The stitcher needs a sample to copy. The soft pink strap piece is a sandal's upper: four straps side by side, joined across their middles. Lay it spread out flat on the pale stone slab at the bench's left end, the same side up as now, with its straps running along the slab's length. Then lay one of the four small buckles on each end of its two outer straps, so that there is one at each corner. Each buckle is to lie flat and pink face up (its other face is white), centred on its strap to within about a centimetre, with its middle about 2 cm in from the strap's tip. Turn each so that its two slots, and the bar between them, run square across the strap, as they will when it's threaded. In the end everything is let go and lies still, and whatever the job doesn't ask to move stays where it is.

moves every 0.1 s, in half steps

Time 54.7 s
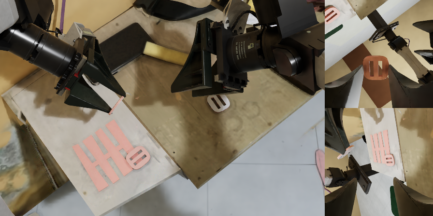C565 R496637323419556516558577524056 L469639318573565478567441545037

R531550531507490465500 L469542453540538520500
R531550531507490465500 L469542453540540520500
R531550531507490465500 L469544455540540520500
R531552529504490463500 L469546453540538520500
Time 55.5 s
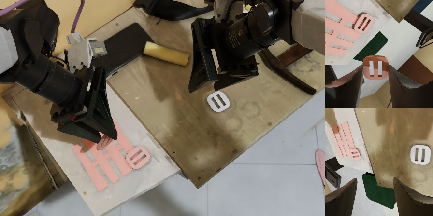C565 R504646329442581508578553532056 L464649305556582487582443494037

R526552520500488462500 L470544457536538523500
R524552518500488462500 L470544459536538523500
R524550518498488462500 L468544461534538523500
R524550518498488460500 L468544463535538525500
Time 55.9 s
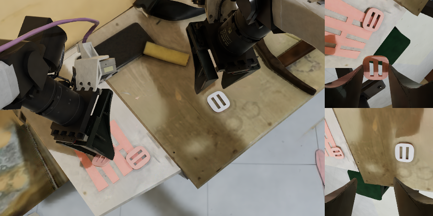C565 R507651331457590504584539537056 L462654299547588494583453469037

R522550516498488460500 L469542467535536525500
R521548514498488460500 L471542469535536525500
R521546512498490460500 L471540473535536527500
R523544514498490460500 L471538475535534527500
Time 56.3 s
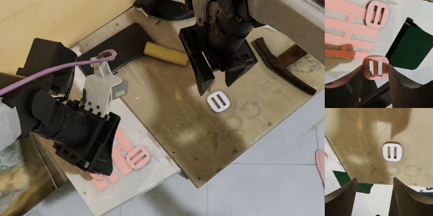C565 R509654332473596501588524542056 L461658295540592504578468446037

R521542512498490460500 L470536479535534529500
R521542510498490460500 L470534483535532529500
R519538508498490460500 L471530489533532531500
R517536506496490460500 L471528493533530531500
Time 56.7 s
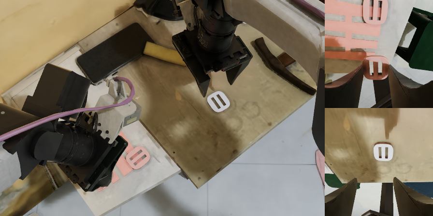C565 R510657333490599500588509547056 L460661292533593515569487429037

R515546507497494470500 L472530499525520526500
R513552505500496480500 L472532501514510519500
R516554500497498486500 L474532501506504516500
R516554494495500488500 L478530498503502512500
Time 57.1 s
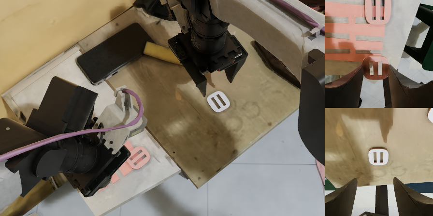C565 R510659335496600502587502549056 L459664293529593521565496424037

R515556488491500489500 L480528496503502512500
R515556486491500489500 L479528494501502512500
R515556486491500489500 L481528494501502510500
R515558485491500489500 L481528496501502510500
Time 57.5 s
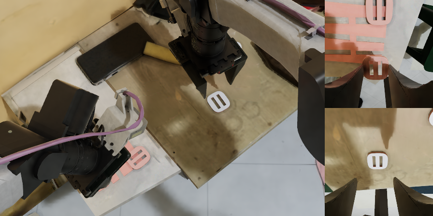C565 R510662335497600503587502549056 L459665293529593522565497424037

R515554485491500489500 L481526494499502510500
R515548485489500489500 L481524494499502510500
R515544485489500489500 L483522496499502510500
R513540487491500491500 L483522496501502510500
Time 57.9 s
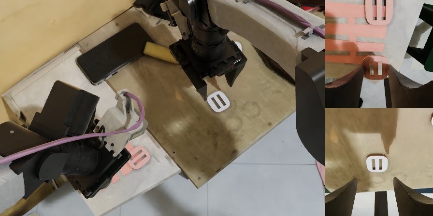C565 R510664335497600502587501549056 L459666293529593521565497424037

R513538487491500491500 L481520496501500510500
R513536487491500491500 L481518494501500510500
R511532487491500491500 L485514495501502508500
R509520491495500494500 L492508499
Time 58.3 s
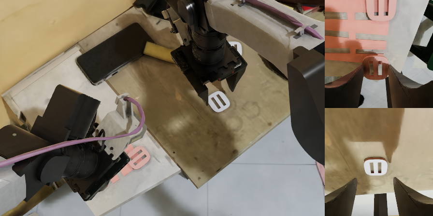C565 R512668334500600499587500549056 L457668292526594521565499424037

R504508496 L496504500
hold
hold
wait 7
R500506500500500500494 L498508502498502500500
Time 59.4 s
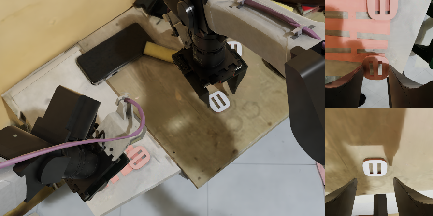C565 R512669334501600498587500549055 L456668292525594522564501423037

R500514500500498500494 L498514502498504500500
R502520498 L496518502498506500500
R503524494 L496516500498506498500
R503524492 L496514502498506498500
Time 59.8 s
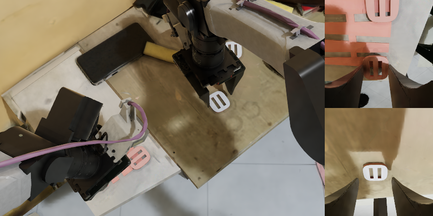C565 R512671334500600500587500549051 L456671293525595521561501421037

R503526492 L494514503498506498500
R505528491 L494514503498504496500
R505524493 L496510500
R505518493496498498500 L498504500
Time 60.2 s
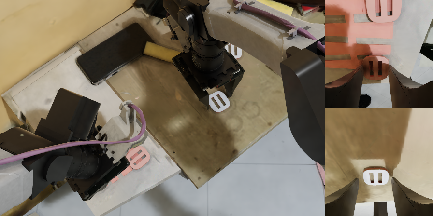C565 R511673334500600500587500549051 L455673293525595520560501420037

R505514493
R505512493
R505510493
R504508496
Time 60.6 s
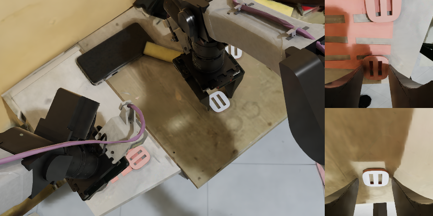C565 R512673334501600500587500550051 L455673293526595519559500420037

R504508496
R504506498
R502506498
hold
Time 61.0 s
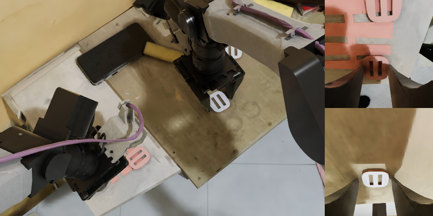C565 R512674333501600499586500550051 L455673293527594519560499420037

hold
hold
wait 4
R500502500498500500480 L500500500500500502514
R500502500498500500480 L500500500500500502509
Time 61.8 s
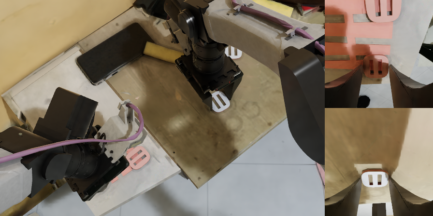C565 R512674333501600499586499550040 L455673293527594519560499420044

R500502500498500500489 L500498500500500500505
R500502500498500500495
R500502500500500500495
R500502500500500500495
R500502500500500500505
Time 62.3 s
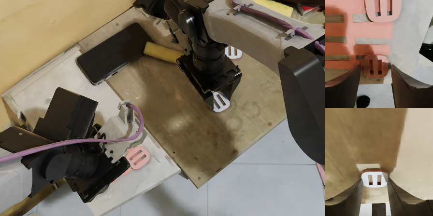C565 R512674333501600499586499551037 L455673293527594519560499420046

L505488510
L510478517
R495488507 L512460521
R491474515 L510446521
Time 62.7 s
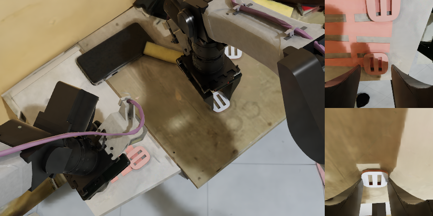C565 R512674333502600498586499551037 L455670293526595516560498420046

R490468517507504513500 L512454517505490487500
R488460517517508526500 L514462519506478475500
R489452507522512538500 L518468518502470464500
R494444499520514542500 L526470518498468458500
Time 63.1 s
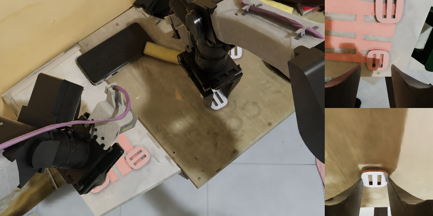C565 R511673335492600504587505549037 L456665295533592521567493426046

R499434492518512544500 L536470517494468456500
R499428490518512544500 L540470514492470455500
R497418488523512546500 L546464520489470453500
R497416488523512546500 L549460523487470451500
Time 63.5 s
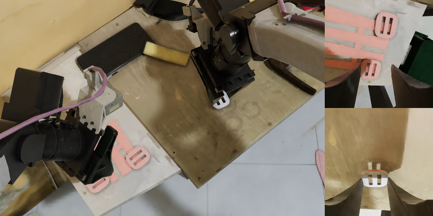C565 R512669334472595515587518546037 L460662298547585525575476439046

R498414484523510546500 L555456525485472451500
R500416482523508546500 L559452530483474449500
R502414478522506544500 L564446536481476450500
R502414476522504544500 L564444538479476450500
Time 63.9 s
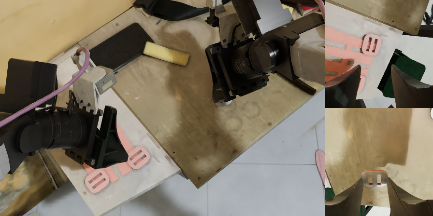C565 R514661331454584528583530546037 L468657303562574526575455452046

R502414476524502544500 L568442538477478450500
R502414476524500544500 L568440538473478450500
R503414472524498544500 L572438537469482449500
R503416472524496544500 L574438537467486449500
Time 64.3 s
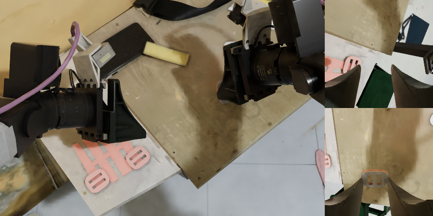C565 R515652329438569539576540551037 L478650311574561528567434466046

R503416470526494542500 L578438535465488449500
R501420468526492542500 L579436530463492451500
R501420466528490539500 L581436526459496452500
R500424464528488537500 L579438528457498454500
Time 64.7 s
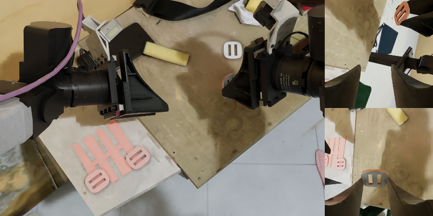C565 R516643327426548546567544560037 L489642319586545525551416479046

R498428464528486535500 L577442525454502456500
R499432466527484533500 L573444523452506459500
R499448470516488525500 L551458511463506469500
R497454470516488521500 L547460505463508473500
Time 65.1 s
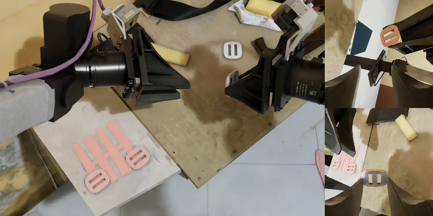C565 R516637324418531547557543570037 L498637324593533518534406494046

R495454474520488520500 L545462508465510475500
R498454478522488518500 L543464510469510475500
R498460478520488516500 L539470504468512479500
R498464480518488516500 L534474501468512481500
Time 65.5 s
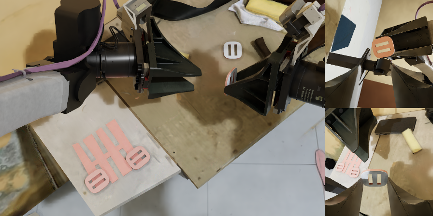C565 R515632323413518546549537579037 L504633326597523511523403506046

R498470480515490515500 L530476501472514483500
R498480482509492511500 L526478499475512486500
R498488484505494508500 L522482498479510490500
R497486488509492509500 L522482498479514488500
